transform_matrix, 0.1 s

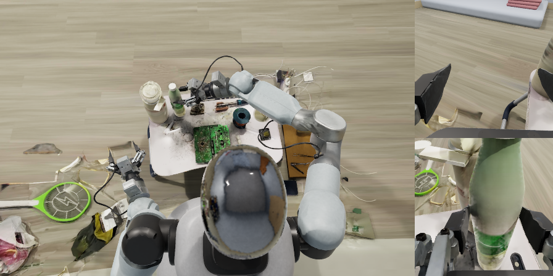R 561 188 414, 7 90 -43, 100 -8 -1, 52. L 339 394 438, 88 40 -26, 42 -91 0, 92. Camera -11 53 1513, 33 0 -94, -2 -100 -1
right matrix: 0.042 0.997 0.071 0.561 0.431 -0.082 0.898 0.188 0.901 -0.007 -0.433 0.414; gripper: 0.052
left matrix: 0.236 0.417 0.878 0.339 0.112 -0.909 0.402 0.394 0.965 0.004 -0.261 0.438; gripper: 0.092

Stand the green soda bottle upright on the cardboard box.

right matrix: 0.033 0.997 0.073 0.564 0.418 -0.080 0.905 0.191 0.908 0.001 -0.420 0.448; gripper: 0.012
left matrix: 0.236 0.416 0.878 0.339 0.111 -0.909 0.401 0.394 0.965 0.003 -0.260 0.438
